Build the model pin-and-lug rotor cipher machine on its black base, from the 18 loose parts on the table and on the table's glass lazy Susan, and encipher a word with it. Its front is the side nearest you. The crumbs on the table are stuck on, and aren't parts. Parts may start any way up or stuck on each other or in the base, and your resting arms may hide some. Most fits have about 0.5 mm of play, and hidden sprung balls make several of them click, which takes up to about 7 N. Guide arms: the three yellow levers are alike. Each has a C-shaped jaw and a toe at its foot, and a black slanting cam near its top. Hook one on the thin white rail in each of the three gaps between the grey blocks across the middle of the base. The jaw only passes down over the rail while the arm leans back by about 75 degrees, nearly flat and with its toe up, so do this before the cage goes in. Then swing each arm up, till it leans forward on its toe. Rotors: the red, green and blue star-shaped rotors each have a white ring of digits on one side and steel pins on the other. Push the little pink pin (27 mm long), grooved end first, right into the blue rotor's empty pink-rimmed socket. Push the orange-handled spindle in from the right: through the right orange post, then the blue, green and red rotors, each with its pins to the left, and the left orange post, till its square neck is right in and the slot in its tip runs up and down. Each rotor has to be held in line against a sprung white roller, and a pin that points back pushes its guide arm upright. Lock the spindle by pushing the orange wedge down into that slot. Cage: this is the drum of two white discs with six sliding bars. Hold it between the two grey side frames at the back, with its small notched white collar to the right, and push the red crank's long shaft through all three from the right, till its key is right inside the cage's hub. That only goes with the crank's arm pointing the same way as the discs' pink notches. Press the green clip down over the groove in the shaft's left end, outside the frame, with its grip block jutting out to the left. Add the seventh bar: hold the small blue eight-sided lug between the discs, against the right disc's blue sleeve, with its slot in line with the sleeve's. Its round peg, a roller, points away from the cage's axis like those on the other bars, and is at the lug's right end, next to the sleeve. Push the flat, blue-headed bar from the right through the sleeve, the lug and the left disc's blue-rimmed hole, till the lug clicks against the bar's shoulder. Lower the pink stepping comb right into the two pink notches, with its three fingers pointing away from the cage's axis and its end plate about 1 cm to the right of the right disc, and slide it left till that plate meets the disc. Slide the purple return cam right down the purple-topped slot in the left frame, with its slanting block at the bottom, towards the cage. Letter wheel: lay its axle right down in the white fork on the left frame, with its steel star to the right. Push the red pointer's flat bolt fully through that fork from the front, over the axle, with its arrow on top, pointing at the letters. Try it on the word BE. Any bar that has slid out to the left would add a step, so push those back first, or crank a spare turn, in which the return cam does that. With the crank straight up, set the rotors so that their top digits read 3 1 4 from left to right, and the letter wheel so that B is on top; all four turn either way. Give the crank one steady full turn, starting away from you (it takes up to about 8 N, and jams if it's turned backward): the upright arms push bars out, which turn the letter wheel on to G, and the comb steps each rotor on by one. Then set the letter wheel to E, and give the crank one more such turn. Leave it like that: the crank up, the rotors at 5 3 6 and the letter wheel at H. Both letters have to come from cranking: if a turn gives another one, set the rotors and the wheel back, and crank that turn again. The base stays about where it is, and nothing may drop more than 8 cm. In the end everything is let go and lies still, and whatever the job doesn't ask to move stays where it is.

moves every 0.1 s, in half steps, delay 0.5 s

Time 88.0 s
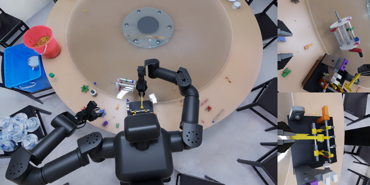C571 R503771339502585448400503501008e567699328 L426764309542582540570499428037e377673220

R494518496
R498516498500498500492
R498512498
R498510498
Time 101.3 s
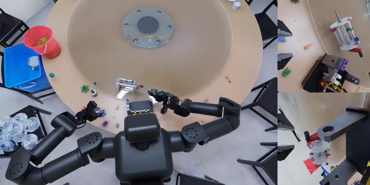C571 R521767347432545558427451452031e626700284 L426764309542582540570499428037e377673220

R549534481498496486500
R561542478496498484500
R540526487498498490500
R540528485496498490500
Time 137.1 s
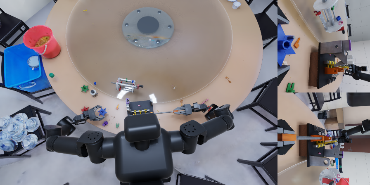C571 R570789310403524491491501600014e623713281 L426794315588535533531511406083e376712256

L558438512530526503490
L558442510530526503490
L558442510530524503490
L558446508530524503490
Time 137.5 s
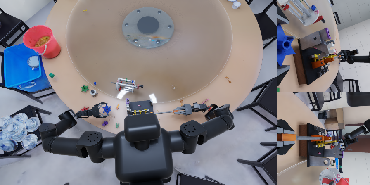C571 R570789310403524491491501600014e623713281 L439780317592531521511531406083e374707256

L556448506530526503490
L556450506530526503490
L554454506530524503490
L552458504530524503490
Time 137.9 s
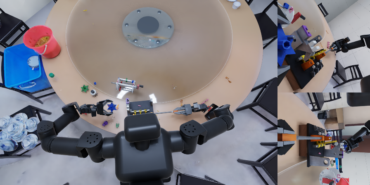C571 R570789310403524491491501600014e623713281 L451768317595531510493550414083e374704258

L550460503530526505490
L550462503532526505490
L550464503532524505490
L550466501530524503490
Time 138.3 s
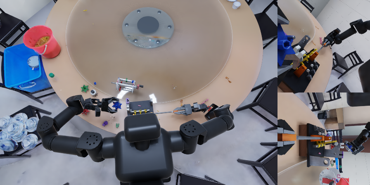C571 R570789310403524491491501600014e623713281 L463759318594533499476566429083e375704263

L548468499530524505490
L546474499530524505490
L544476499532524505490
L542478495530524505490
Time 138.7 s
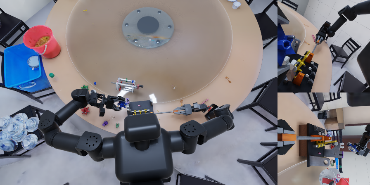C571 R570789310403524491491501600014e623713281 L473752318592538489462578451083e377704269

L540480495530524505490
L540484495530526507490e523508537
L540484495530526507490e525508537
L540488493530524505490
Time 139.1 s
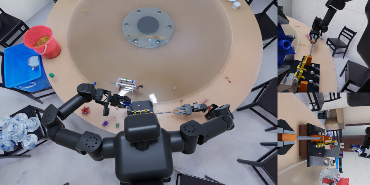C571 R570789310403524491491501600014e623713281 L483748317588545482452584476083e380704277

L536492491530524507490
L534494489530524507490
L534496491530524507490
L532500489530524507490
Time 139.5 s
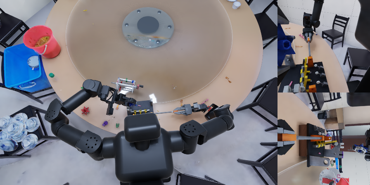C571 R570789310403524491491501600014e623713281 L491745316581554478445584504083e384704284

L532502489530524507490
L530506487530524509490
L528508487530526509490
L526510487528526509490
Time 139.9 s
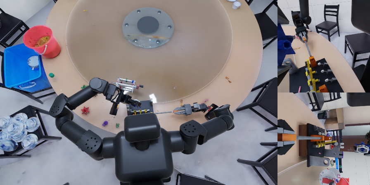C571 R570789310403524491491501600014e623713281 L498745314574564477444577531083e389704292

L526512487528524509490
L526518485528524509490
L523522481528526509490
L521526481528526511490
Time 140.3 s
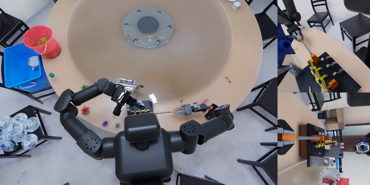C571 R570789310403524491491501600014e623713281 L504747311565573480447563556083e396704299

L519528481526526511490
L517532481526526511490
L517534481528526511490
L517538479526526511490
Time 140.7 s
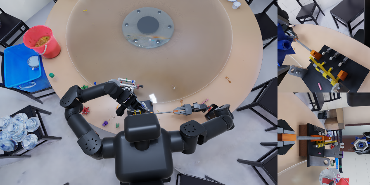C571 R570789310403524491491501600014e623713281 L509751309556581485455545577083e403703305

L515544480526526511490
L512544484522522509490
L510540484516518508490
L508534488512514508490
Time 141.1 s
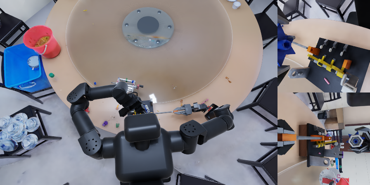C571 R570789310403524491491501600014e623713281 L512757306547588493467525591083e412704310

L506524490508512506490
L502520496506508504490
L500520498
L500518496502502502490
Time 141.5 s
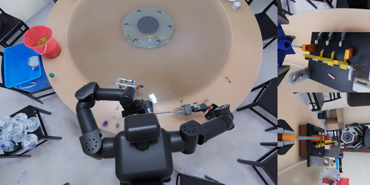C571 R570789310403524491491501600014e623713281 L515766303540591503482505598083e420705314

L502514498
L502512500502502502490
L500514498502504502490
L500514498
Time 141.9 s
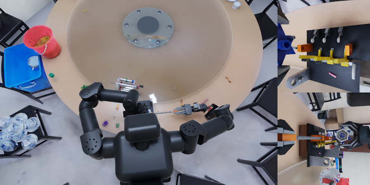C571 R570789310403524491491501600014e623713281 L516771302538592506489498599083e425707315

L500508498
L500504498
hold
hold
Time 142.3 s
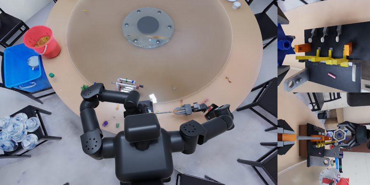C571 R570789310403524491491501600014e623713281 L516773302537593507490497599083e426709315

hold
hold
L500516502
L498532506500502502490
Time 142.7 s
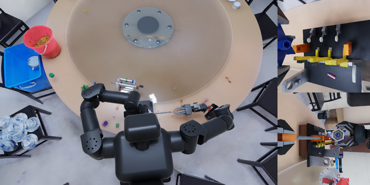C571 R570789310403524491491501600014e623713281 L516775302536593507491496600083e426710314

L496538504
L498538502
L500538500
L502536502e504510498
L500522502e504502500
L498518506
L498518512
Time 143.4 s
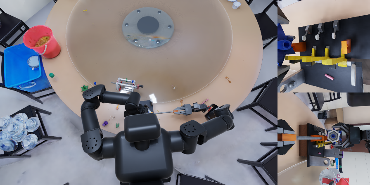C571 R570789310403524491491501600014e623713281 L516781303536593507492496600083e426713313

L496518510
L498516504
L498514500
L500514498
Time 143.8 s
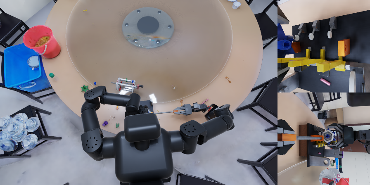C571 R570789310403524491491501600014e623713281 L517787303536593506492496600083e426715313

L500508498
L498508498
L500510498
L500512498
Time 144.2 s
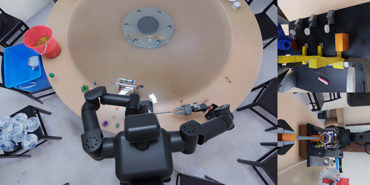C571 R570789310403524491491501600014e623713281 L516790305536593507492496600083e426716312

L500506500
hold
hold
hold
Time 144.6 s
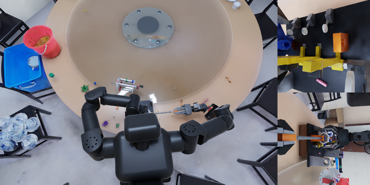C571 R570789310403524491491501600014e623713281 L516792305536593506492496600083e426717312

hold
R494500500
R490500500
R492498500500500498490
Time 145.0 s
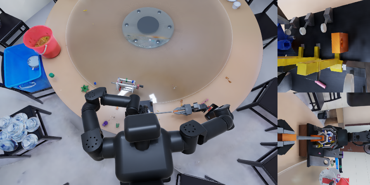C571 R570789310403524491491501600014e623713281 L516793305536593506492496600083e426717312

R492498500
R494500500
R496500500
R494500500
R492500498
R496500500
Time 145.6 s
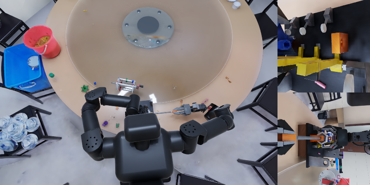C571 R568788310404525491490501600014e623712282 L516793305536593506492496600083e426717312

hold
hold
hold
hold
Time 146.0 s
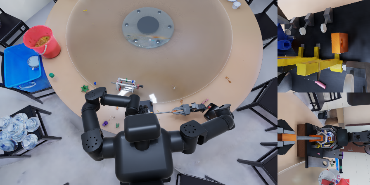C571 R566788310404525491490500600014e624712282 L516793305536593506492496600083e426717312

R490500498
R480500499
R478500499
R482500499
R486498498
R492498500
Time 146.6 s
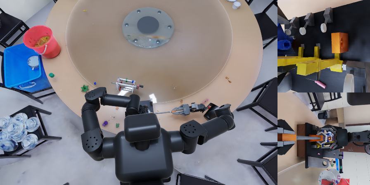C571 R565788310404525491490501600014e624712282 L516793305536593506492496600083e426717312

R494498500
R492500500
R490500500
R488498500
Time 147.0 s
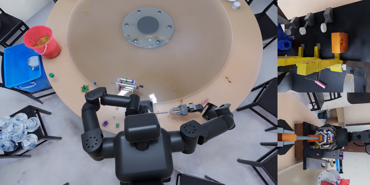C571 R561789309404525491491501600014e624711282 L516793305536593506492496600083e426717312

R488498500
R494498500
hold
hold
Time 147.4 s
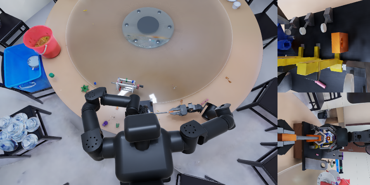C571 R560789309404525491491501600014e624711282 L516793305536593506492496600083e426717312

hold
L502500500
L506500500
L506500500
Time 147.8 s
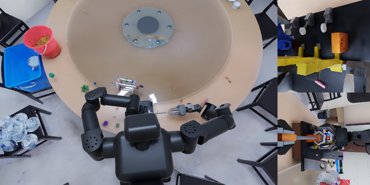C571 R558789309404525491491501600014e624711282 L516793305536593506492496600083e426717312

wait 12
L502500498500498500520
L502500498500498500520
L504500498500500498518
L502498504502500500506
hold
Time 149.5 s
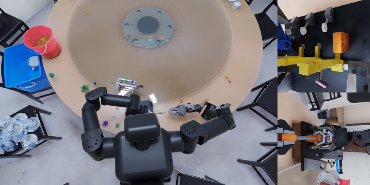C571 R558788309404525491491501600014e624711282 L517793305535593506492496600083e427717312

hold
hold
hold
hold
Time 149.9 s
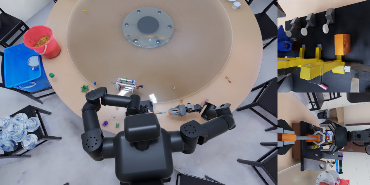C571 R558788309404525491491501600014e624711282 L517793305536593506492496600102e427718312

L492482500
L486462498
L478432501498496498500
L474412505494490498500
L479402519490478500500
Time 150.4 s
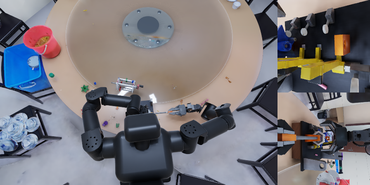C571 R558788309404525491491501600014e624711282 L517793305535593507492496600103e427717312

L483400525486470502500
L487406530484466502500
L487414532484466504500
L487420532486466506500
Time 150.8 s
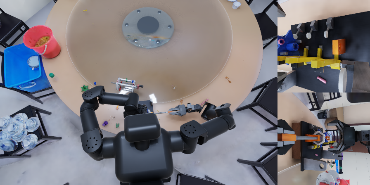C571 R558788309404525491491501600014e624711282 L513783304535594505489499599103e424713313

L487426530486466506500
L487432528484466508500
L487436528484464508500
L489440526486464508500
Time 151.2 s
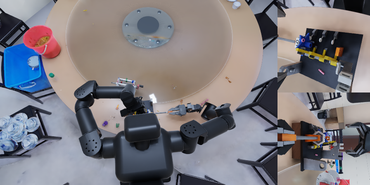C571 R558788309404525491491501600014e624711282 L510764307532595500468511594103e419700315

L487444524486466510500
L487448524486466512500
L487452524486464512500
L489456522488464510500
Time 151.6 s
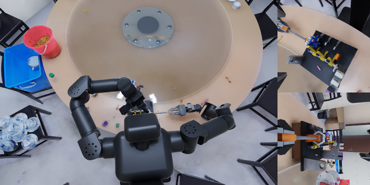C571 R558788309404525491491501600014e624711282 L508748312528596495445520581103e417686315

L489458522488464510500
L489464520488466512500
L489468520488466514500
L489474518488464514500
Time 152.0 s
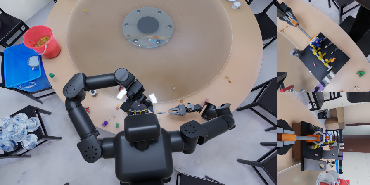C571 R558788309404525491491501600014e624711282 L506736316523597491425524562103e416675314

L490478516490464514500
L488486514492464514500
L490490514492466514500
L488496510492466514500
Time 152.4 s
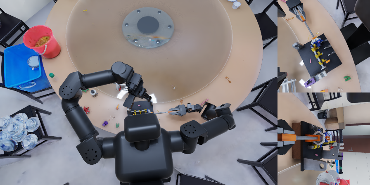C571 R558788309404525491491501600014e624711282 L504727320518597486410522538103e415668312

L490500510494464514500
L490506508496464514500
L490512508496464514500
L490520506496464514500
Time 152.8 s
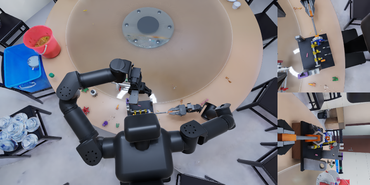C571 R558788309404525491491501600014e624711282 L502722324512598483402514511103e416662310

L492526504498464514500
L492532502500466512500
L492538502502466512500
L490546502502464512500
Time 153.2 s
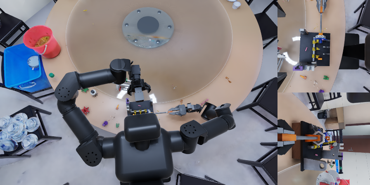C571 R558788309404525491491501600014e624711282 L500722327507598482401504483103e416658308

L490552498502464512500
L490562498504464510500
L492568496504464510500
L492574492504464508500
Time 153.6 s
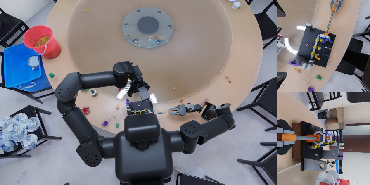C571 R558788309404525491491501600014e624711282 L499727328504599483410496457103e418656308

L492576492504466508500
L494552490500480506500
L496552490502482504500
L496566496506474502500
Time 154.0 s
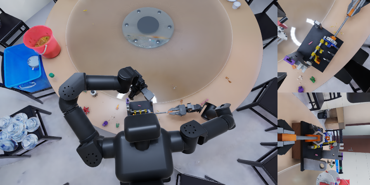C571 R558788309404525491491501600014e624711282 L497738330501599488426493433103e421656309

L496564488502478502500
L498564490502480502500
L500570492504478500500
L500572490502478500500
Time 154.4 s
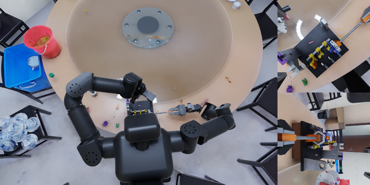C571 R558788309404525491491501600014e624711282 L496751330500600491442493419103e425661313

L500546490500486500500
L502538492500492500500
L502538496502492500500
L500538492500492500500
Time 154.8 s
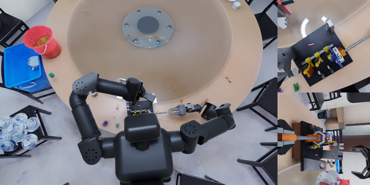C571 R558788309404525491491501600014e624711282 L495764330500600496458496410103e427670316

L500530494500494500500
L500524496500494500500
L500520496
L500518496e506502502
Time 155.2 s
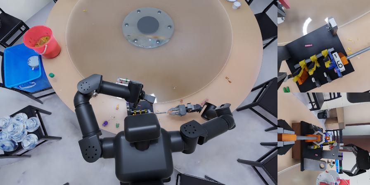C571 R558788309404525491491501600014e624711282 L495773329500600498467498406103e428680318

L500516498500498500500e506498502
L496514500500496502500
L498514500
L498516496500498500500
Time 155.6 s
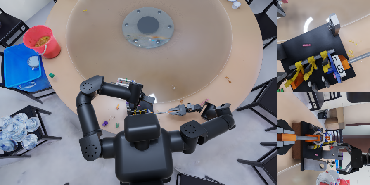C571 R558788309404525491491501600014e624711282 L494779328501600499471499404103e429686319

L498512496
L496506496
hold
hold
